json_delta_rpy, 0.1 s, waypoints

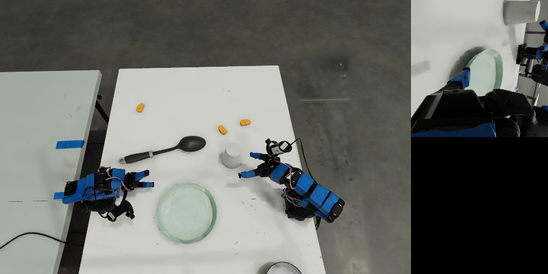R 118 -166 108, 57 69 -44, 74 -67 -10, 81. L 30 155 87, 14 -79 -59, 5 -59 80, 114. Camera -198 -32 844, 47 2 -88, 4 -100 -1

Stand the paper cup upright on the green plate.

{"right": {"position": {"x": 10.1, "y": -3.6, "z": -2.0}, "rotation": {"roll": -0.8, "pitch": -3.1, "yaw": -1.3}, "grip": 0.70}}
